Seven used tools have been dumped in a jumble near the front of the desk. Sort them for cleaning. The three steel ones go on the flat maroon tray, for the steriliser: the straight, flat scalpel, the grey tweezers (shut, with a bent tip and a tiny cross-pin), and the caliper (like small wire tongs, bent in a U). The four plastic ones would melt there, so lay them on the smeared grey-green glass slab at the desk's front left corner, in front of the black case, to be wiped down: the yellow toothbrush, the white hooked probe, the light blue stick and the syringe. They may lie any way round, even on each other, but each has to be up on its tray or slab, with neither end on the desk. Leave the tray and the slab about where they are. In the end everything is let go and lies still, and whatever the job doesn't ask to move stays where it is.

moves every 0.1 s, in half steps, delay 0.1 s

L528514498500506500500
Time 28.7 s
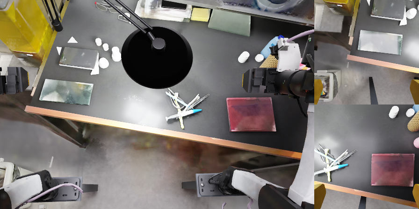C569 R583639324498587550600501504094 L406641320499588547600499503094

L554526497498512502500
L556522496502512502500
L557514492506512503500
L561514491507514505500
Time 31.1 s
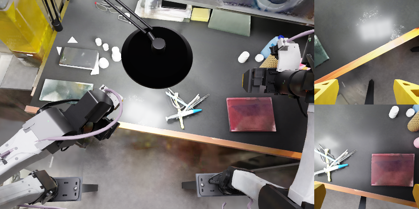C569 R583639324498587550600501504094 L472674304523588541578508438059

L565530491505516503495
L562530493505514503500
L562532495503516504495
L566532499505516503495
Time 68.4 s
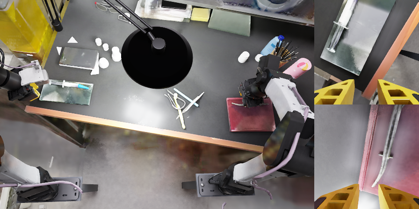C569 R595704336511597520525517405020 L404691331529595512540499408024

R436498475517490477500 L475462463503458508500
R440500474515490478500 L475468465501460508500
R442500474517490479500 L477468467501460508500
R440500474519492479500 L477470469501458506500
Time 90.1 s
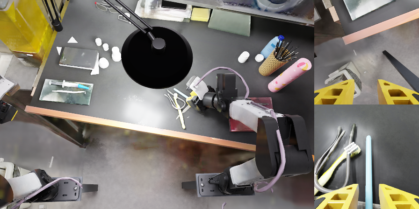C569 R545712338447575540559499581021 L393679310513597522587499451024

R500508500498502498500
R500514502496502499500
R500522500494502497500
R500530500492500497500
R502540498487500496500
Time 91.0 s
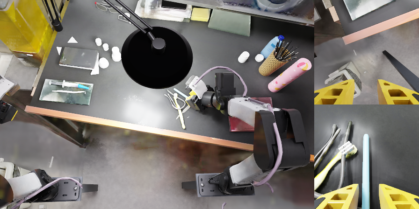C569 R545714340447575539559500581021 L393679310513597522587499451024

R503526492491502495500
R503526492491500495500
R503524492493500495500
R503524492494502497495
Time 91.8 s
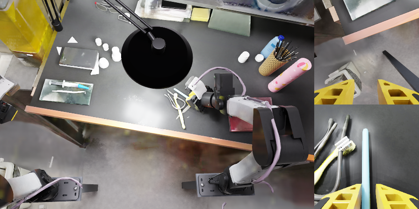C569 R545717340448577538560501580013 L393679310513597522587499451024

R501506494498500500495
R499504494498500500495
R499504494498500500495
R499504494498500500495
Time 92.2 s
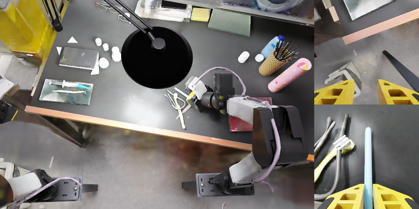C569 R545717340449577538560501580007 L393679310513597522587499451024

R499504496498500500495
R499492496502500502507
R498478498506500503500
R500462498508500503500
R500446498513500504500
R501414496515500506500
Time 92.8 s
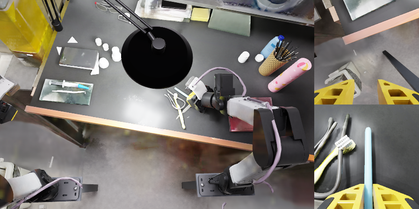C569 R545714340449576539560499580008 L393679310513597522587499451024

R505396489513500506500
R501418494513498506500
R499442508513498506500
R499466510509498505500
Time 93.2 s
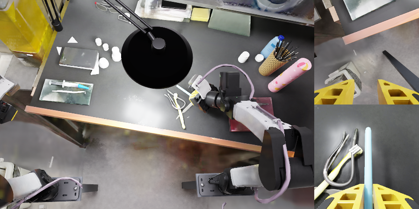C569 R546705337448575541560497580008 L393679310513597522587499451024

R499472508507498505500
R499470510509500505500
R497470510509498505500
R497472510507498505500
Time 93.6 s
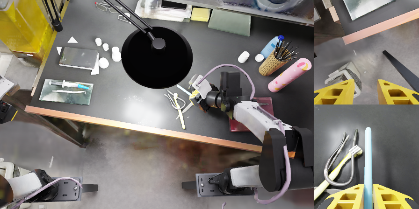C569 R546704337448574542560497580008 L393679310513597522587499451024

R497478508505498503500
R499486506
R499492504
hold
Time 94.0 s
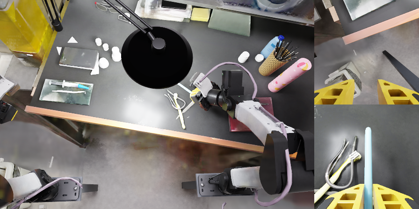C569 R546702338446573543559497580008 L393679310513597522587499451024

hold
hold
hold
R477502481510498503500
R454502462521494503500
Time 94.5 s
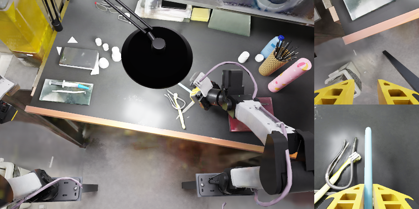C569 R545701339446572544559495580008 L393679310513597522587499451024

R450510444517494504500
R443526435511494505500
R443530439513496504500
R445532441511496505500
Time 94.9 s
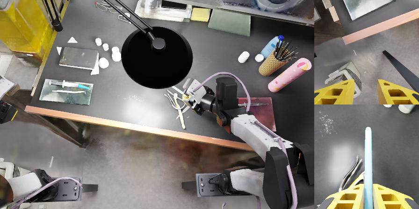C569 R534697333438559552552481583008 L393679310513597522587499451024

R444532447506498503500
R439532454505500503500
R442534460502500502500
R443542466496502501500
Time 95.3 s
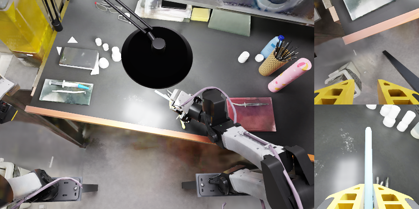C569 R521695327430548554546473584008 L393679310513597522587499451024

R441548470494504497500
R444546471494504497500
R443542480494506497500
R438534490495506495500
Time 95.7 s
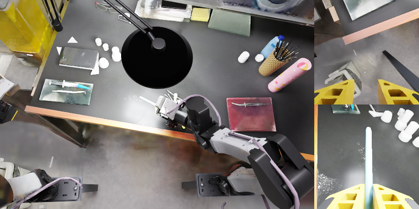C569 R508699322427546550541473587008 L393679310513597522587499451024

R437526499497506496500
R430512508502506498500
R429512510502506498500
R431514510499504496500
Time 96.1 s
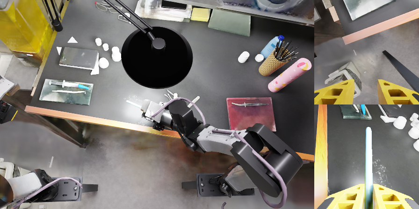C569 R497700320426547547538472588008 L393679310513597522587499451024

R431516512499504494500
R427518512499504492500
R431522510499504492500
R431524512499504490500
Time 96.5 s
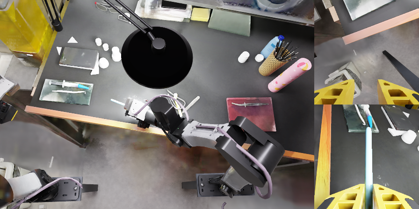C569 R481699322424547545534470589008 L393679310513597522587499451024

R429526514498502488500
R430524516498502488500
R428524516500500488500
R426524518500500488500
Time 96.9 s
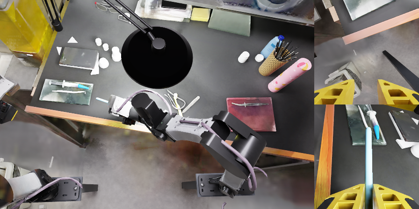C569 R469699325425551542530469590008 L393679310513597522587499451024

R430526516502500486500
R428528518502498486500
R426528520502498484500
R430530522502498484500
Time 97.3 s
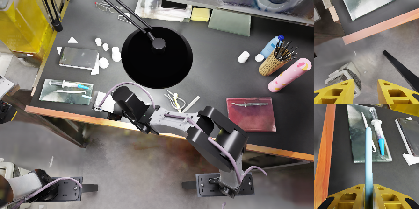C569 R457700327426554539526469591008 L393679310513597522587499451024

R428530522502496484500
R425530525503496481500
R426530522504496483500
R426532522504494483500
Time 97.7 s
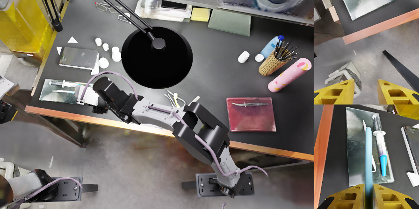C569 R443700333429560536519467593008 L393679310513597522587499452024

R425536527501492480500
R429538526501492482500
R436550519502494484500
R445560508502496486500
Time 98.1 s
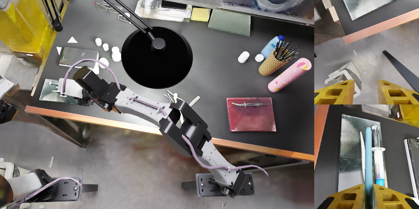C569 R433700338432566533513467593008 L393679310513597522587499452024

R454570500500498488500
R463570497500498488500
R471566496498500488500
R479556497501500490500
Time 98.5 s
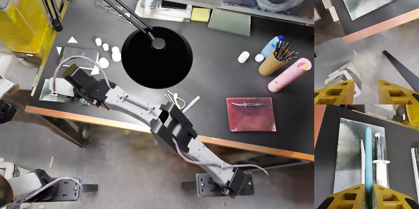C569 R426705340434569530509467594008 L393679310513597522587499452024

R487552496501502492500
R493556491501502492500
R497560490501502492500
R498564488499502490500
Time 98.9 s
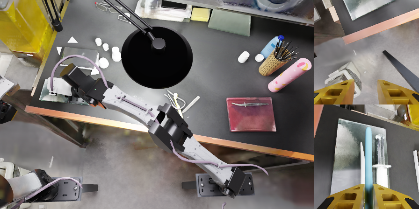C569 R424706341434569530509467594008 L393679310513597522587499452024

R499564490499502490500
R499564490499502490500
R499560490501502492500
R499554490501502492500
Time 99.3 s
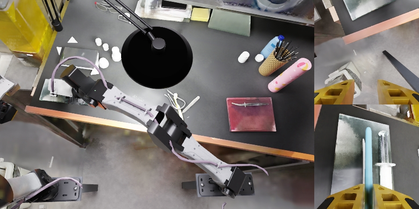C569 R424709341435570530508467594008 L393679310513597522587499452024

R499552490501502492500
R499554490499502492500
R499554490499502492500
R499554490499502492500
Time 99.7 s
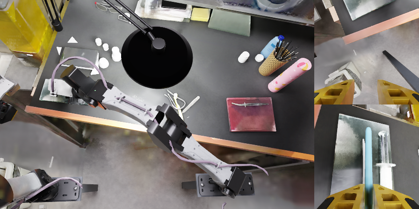C569 R424709341435570530508467594008 L393679310513597522587499452024

R499552490501502492514
R499548490501502492508
R499542490501502494500
R499526494
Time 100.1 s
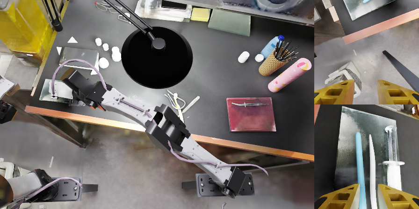C569 R424714339436571529507468594016 L393679310513597522587499452024

R502510500
R506506503
R506508503
R506508501
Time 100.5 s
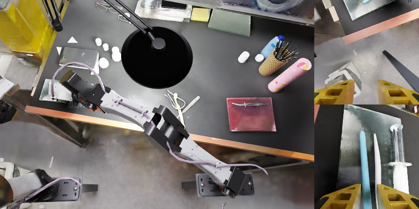C569 R423714339436571530507466594016 L393679310513597522587499452024

R506508499
R504506499
R506506499
R506506499
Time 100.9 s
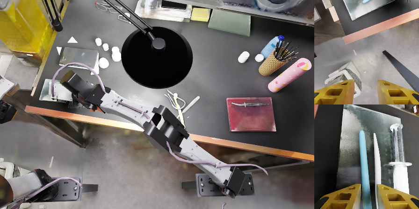C569 R423714339436571531508466594016 L393679310513597522587499452024

R506506497
R504506497
R504506497
R504504497
R504504497
R504504497
R504504497
R502504498
hold
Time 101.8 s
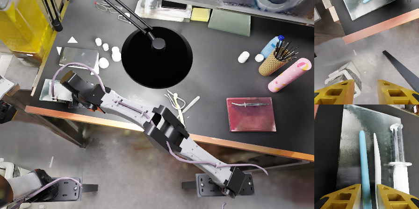C569 R423714339436571531508466594016 L393679310513597522587499452024

hold
R500484500500500502500
R500466500503500504500
R500440500503500506500
R496418503505500509500
R502396502506500513500
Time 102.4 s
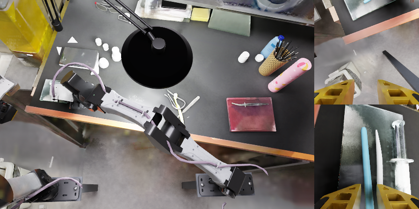C569 R425714338439573529506468594016 L393679310513597522587499452024

R506372501509502519500
R526368496512506527500
R542370494513512535500
R548386495510514531500
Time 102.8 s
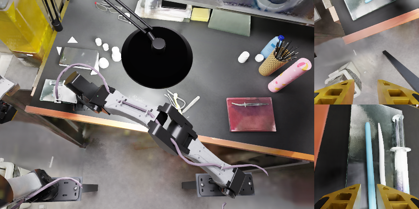C569 R432709334436571531509467594016 L393679310513597522587499452024

R554406497508514529500
R560422498508516529500
R563432499508516525500
R561428500508516525500
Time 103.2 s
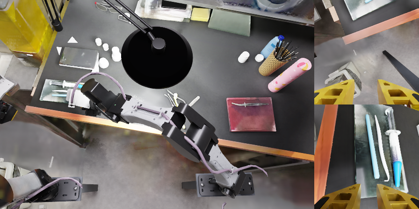C569 R442706330433566534516468593016 L393679310513597522587499452024

R558422498508516529500
R554420499508514529500
R556424498508514527500
R560428498508514527500
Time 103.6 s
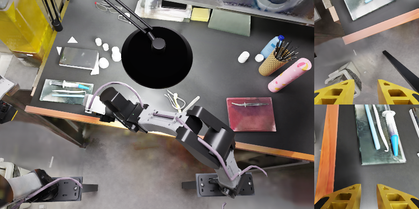C569 R455705325432562538523469592016 L393679310513597522587499452024

R556432498508514527500
R556432498508514527500
R558434498508514527500
R555436500508512525500
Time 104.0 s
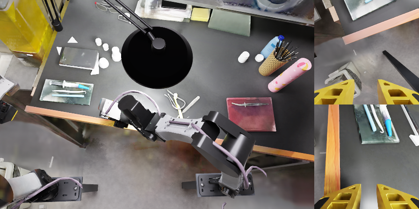C569 R470704320430558542531472591016 L393679310513597522587499452024

R557438500508512525500
R558440498506512525500
R554442497505512523500
R554444499505512523500
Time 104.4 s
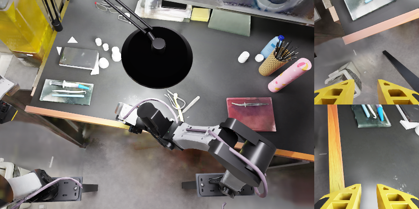C569 R481703317430555545537474589016 L393679310513597522587499452024

R557444500506512525500
R555448502505510523500
R555450502505510522500
R557452500505508522500
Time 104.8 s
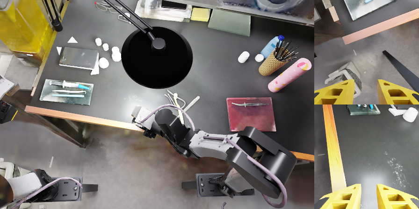C569 R494703314431553550544477587016 L393679310513597522587499452024

R551452501505506522500
R553454505503506520500
R555456506500506518500
R551458507500506516500
